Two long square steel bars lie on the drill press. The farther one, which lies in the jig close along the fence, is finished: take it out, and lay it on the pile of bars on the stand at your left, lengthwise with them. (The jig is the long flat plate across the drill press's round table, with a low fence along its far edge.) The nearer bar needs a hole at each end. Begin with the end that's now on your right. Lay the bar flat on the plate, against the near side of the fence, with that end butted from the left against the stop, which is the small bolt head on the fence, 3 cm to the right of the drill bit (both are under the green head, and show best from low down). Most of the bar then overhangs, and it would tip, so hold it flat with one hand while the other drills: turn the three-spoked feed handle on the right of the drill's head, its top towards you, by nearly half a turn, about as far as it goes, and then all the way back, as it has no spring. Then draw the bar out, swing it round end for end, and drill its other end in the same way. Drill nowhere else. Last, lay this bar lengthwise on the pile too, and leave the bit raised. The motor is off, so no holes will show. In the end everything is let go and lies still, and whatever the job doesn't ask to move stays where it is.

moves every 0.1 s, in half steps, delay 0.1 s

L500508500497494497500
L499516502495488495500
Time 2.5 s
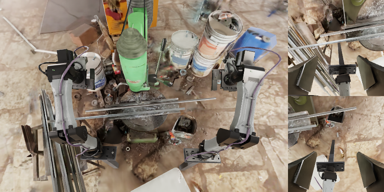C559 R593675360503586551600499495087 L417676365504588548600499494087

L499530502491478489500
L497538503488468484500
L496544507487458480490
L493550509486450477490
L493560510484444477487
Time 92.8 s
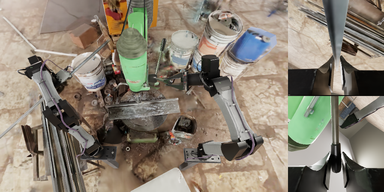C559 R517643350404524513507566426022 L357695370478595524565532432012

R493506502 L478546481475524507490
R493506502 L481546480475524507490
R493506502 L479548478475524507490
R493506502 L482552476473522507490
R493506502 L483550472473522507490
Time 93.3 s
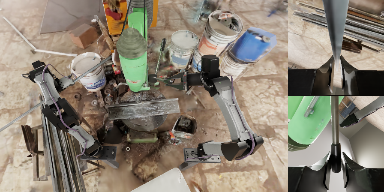C559 R517643350404524513507566426022 L355706368478596515554525419012

R493506502 L483548470473522507490
R493504502 L486550469471522506490
R493506502 L489550466467524505490
R493506502 L493552465465528507490
R493506502 L495552465465528505490
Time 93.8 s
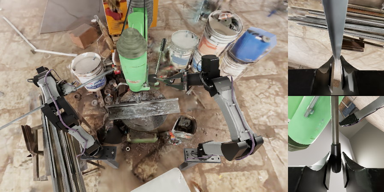C559 R517643350404524513507566426022 L353714366477597509547519414012

R493506502 L501556461462530504490
R493506502 L502554463464528502490
R493506502 L504552464466524503490
R493506502 L507550462466520503490
R493506502 L509550461466518503490
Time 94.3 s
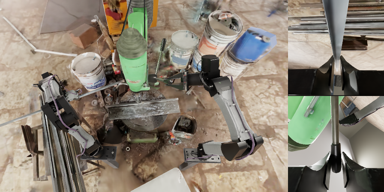C559 R517643350404524513507566426022 L353724362476597501533509406012

R493506502 L513548462468518503490
R493506502 L517548463468518503490
R493506502 L522546467470516502490
R493504502 L521540469473516501490
R493506502 L521534469475514501490
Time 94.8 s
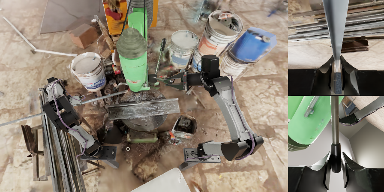C559 R517643350404524513507566425022 L356733359475597495524501403012

R493506502 L522530467474512503490
R493506502 L522524465474512503490
R493506502 L522518465474510503490
R493506502 L520512466476508504490
R493504502 L518508466478508504490
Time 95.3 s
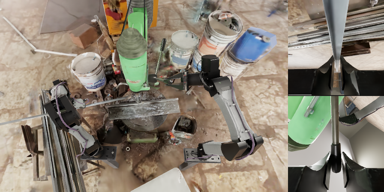C559 R517643350404524513507566425022 L359738359475597494519498402012

R493506502 L514504465478506504490
R493506502 L512500464478504504490
R493506502 L510496463478504504490
R493506502 L508494463480502505490
R493504502 L509494461479502502490
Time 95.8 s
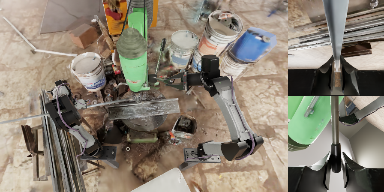C559 R517643350404524513507566425022 L360739360474596494516498401012

R493506502 L509494461479502502490
R493506502 L509494461479502502490
R493506502 L510496465481502501490
R493504502 L511500470484502498490
R493506502 L509502476488500497490
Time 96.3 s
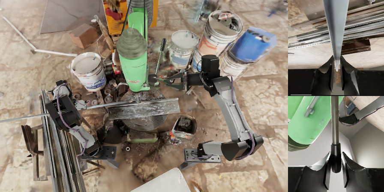C559 R517643350404524513507566425022 L360738358471595490516494401012

R493506502505500497490 L509504484493500496490
R493506502 L507504490
R493506502505500497490 L504502495
R493506502
R493506502
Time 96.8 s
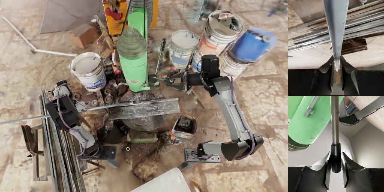C559 R517643350404524513507566425022 L361738355472595486515490402012

R493504502
R493506502 L501502502
R493506502
R493506502 L506506502502502501490
R493506502 L510508503504504501490
R493504502 L513510506505508504490
R493506502 L513510514507510504490
R493504502505500497490 L516512523510510507490
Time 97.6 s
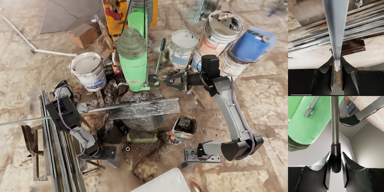C559 R517643350404524513507566425022 L363740353473595485513488402012

R493506502 L517512528512510508490
R493506502 L520512531514508508490
R493506502505500497490 L522512533516506511490
R493504502505500497490 L520512533516502511490
R493506502 L516512532514500510490
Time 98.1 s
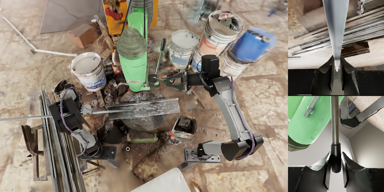C559 R517643350404524513507566425022 L371743355470595490505491401012

R493506502 L506510531514496510490
R493506502 L500508529514494510490
R493506502505500497490 L495506526512492510490
R493506502 L493506523510492507490
R493506502 L491506518509490507490
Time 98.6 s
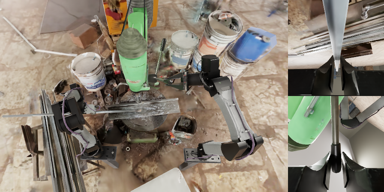C559 R517643350404524513507566425022 L373744358468595493504494400012

R493506502 L491506516509490507490
R493506502505500497490 L491506516507490506490
R493506502 L491506516507490506490
R493504502 L489506518505492505490
R493506502 L489506516505492505490
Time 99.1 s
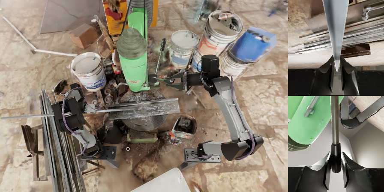C559 R517643350404524513507566425022 L373743358467594494509497400012

R493506502 L492508514503494503490
R493506502 L494506513501494502490
R493506502 L497500512
R493506502 L495496511
R493506502 L496496505
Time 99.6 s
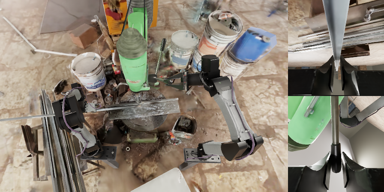C559 R517643350404524513507566425022 L373745360466594494512498401012

R493504502 L498498499500498500490
R493506502 L499500496
R493504502505500497490 L501502496
R493506502 L501502496
R493506502 L501500496
R493504502505500497490 L501500496
R493506502
R493504502505500497490
R493506502
R493506502
R493504502
R493506502
R493506502
R493506502
R493506502
R493506502
R493506502
R493506502505500497490 L504502499
R493506502 L508502500
R493506502505500497490 L513502499
R493506502 L518502501
R493506502 L522502502499498502490
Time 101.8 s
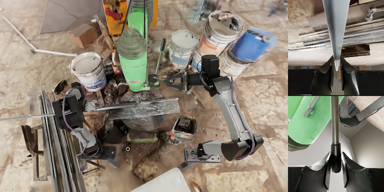C559 R517643350404524513507566425022 L373744361465594494513499401012

R493506502 L522504502
R493506502 L518506501
R493506502 L513508499500498500490
R493506502 L507510498
R493506502 L507510498
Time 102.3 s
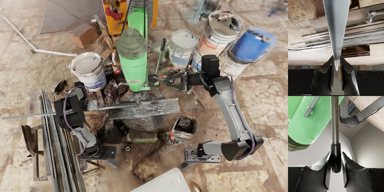C559 R517643350404524513507566425022 L376744362465594495512499401012

R493506502 L509512498
R493506502 L508510500
R493506502 L508510500
R493506502 L508508500
R493506502 L508508500
R493506502 L508508500
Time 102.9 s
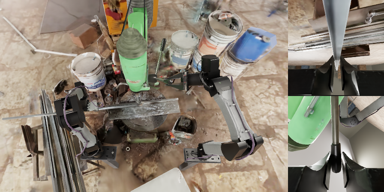C559 R517643350404524513507566425022 L376745362465593494512498401012

R493506502 L507508498
R493506502 L507510496
R493506502505500497490 L507508498
R493504502505500497490 L507508498
R493506502 L507508498
R493506502 L507508498
R493506502 L507508498
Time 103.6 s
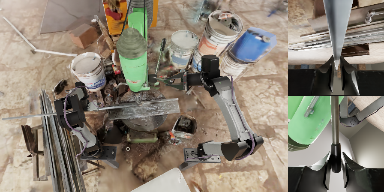C559 R517643350404524513507566425022 L376745361464593493513498401012

R493506502 L506506500
R493506502 L506504502
R493506502 L506502502
R493506502 L505502504
R493506502 L506502502
R493506502 L506502502
R493506502 L506502502
R493506502 L506502502
R493506502 L505502504
R493506502 L506502502
R493506502 L506502502
R493512496511500497490 L505502504
R493518490518498495490 L505502504
R491536473535494493490 L505502504501502498490
R489552457550488491490 L505504504
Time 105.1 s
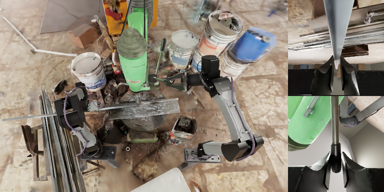C559 R517644349404524514506568427022 L376745361464593493514498401013

R487580444572482489490 L505504505
R484598437585476487490 L505504505
R484622439596472484490 L505504505
R482636445602468483490 L505504505
R482650462607466482490 L505504505499504498490
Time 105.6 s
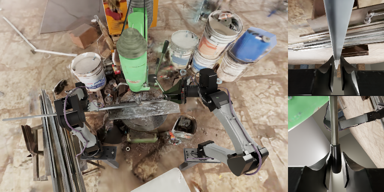C559 R515661338405524518518593467022 L376745361464593493514498401013

R482656476607466482490 L504504507
R482658497607468482490 L504504507
R484656512606468484490 L504504507
R484650535604470486490 L504502507
R485648552600470485490 L504502507
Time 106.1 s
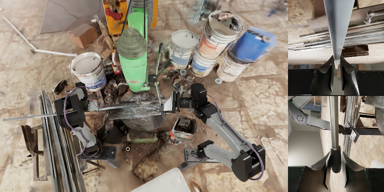C559 R513686336404523517527592527021 L376746361464593493514498401013

R486636571600470485490 L504502507
R488626586600472485490 L504502507
R490608601599472487490 L504502507
R494594610599472489490 L504502507
R495572619597470488490 L504502507
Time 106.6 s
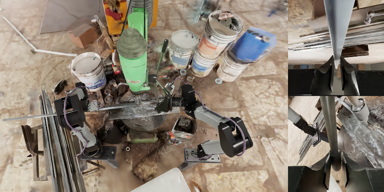C559 R509714356404523518527550582022 L376746361464593493514498401013

R494558623594468485490 L504502507
R496540626592468484490 L504502507
R498524624592468484490 L504500507
R499508614585470485490 L504500507
R502498604579470485490 L504500507
